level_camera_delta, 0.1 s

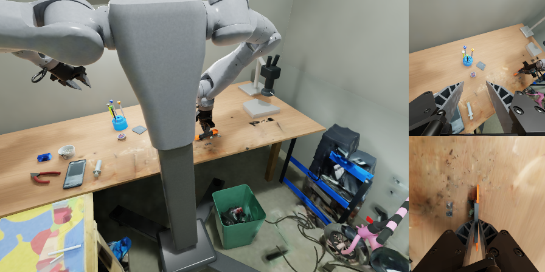R 1 683 927, 0 100 1, -48 -1 88, 5. L -492 392 845, 24 85 46, 97 -23 -7, 45. Camera 707, -1 60 80, 100 1 0

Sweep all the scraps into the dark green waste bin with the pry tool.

R518500471499487500495 L500500500500500500501
